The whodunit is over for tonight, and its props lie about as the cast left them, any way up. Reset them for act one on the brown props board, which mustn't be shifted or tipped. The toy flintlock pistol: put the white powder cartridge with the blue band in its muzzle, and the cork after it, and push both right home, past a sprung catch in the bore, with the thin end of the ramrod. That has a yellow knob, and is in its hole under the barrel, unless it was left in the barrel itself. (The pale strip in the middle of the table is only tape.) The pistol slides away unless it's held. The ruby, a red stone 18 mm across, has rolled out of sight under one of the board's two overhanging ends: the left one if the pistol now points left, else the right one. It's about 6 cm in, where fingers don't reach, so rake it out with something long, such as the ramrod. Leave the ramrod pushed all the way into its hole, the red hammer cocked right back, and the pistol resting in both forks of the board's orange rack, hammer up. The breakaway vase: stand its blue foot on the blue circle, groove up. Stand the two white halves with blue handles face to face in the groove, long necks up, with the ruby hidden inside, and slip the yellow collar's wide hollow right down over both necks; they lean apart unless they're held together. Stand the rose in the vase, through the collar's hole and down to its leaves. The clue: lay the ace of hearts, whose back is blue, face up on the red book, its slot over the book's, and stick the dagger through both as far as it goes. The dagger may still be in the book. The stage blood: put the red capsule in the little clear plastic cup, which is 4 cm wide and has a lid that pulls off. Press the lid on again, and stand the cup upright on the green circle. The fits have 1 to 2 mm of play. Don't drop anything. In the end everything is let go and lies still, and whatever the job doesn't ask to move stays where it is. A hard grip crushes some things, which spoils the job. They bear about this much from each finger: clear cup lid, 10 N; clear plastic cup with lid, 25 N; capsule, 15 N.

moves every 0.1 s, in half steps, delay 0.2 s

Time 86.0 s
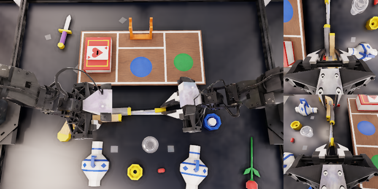C574 R514670286424564497495499600013 L469670280536593502507499400039

R487488498
R488490499
R500500500500500500490
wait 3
R523496502
R546492502
R566490504498502503490
R572486506
R565488503
R556488499
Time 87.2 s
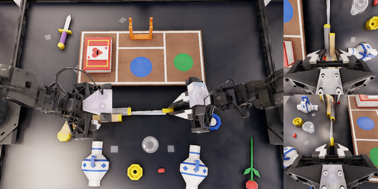C574 R521669285423564496495500600013 L469670280536593501507499400039

R533492482
R518494466
R494496468
R481496481
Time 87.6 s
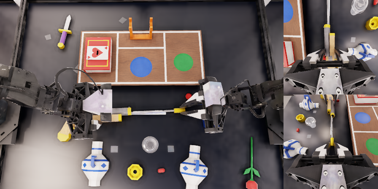C574 R529668284423564497496500600013 L469670280536593501507499400039

R472496497
R480498500
R484500498
R484500498
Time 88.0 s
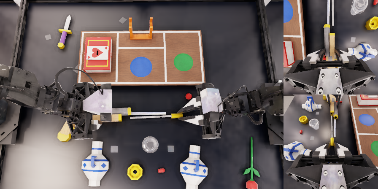C574 R526668281423563497496500600013 L469670280536593501507499400039

R481500499
R483500500
R483500500
R484500498
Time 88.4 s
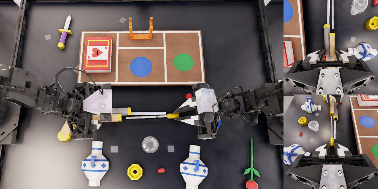C574 R523668281423564497496500600013 L469670280536593501507499400039

R488498499
R494498498
hold
hold
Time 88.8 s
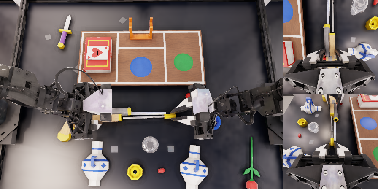C574 R521668281423564497496500600013 L469670280536593501507499400039

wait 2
R497498498500500497490
R494496498500502493490
R496496499
R496492499
R496492502
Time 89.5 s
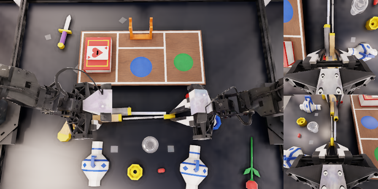C574 R521669281425566497497500600013 L469670280536593501507499400039

R496492502
R497492500
R497492500
R499494502
hold
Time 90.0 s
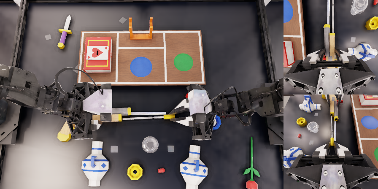C574 R521669280425567497497500600013 L469670280536593501507499400039

hold
hold
hold
hold
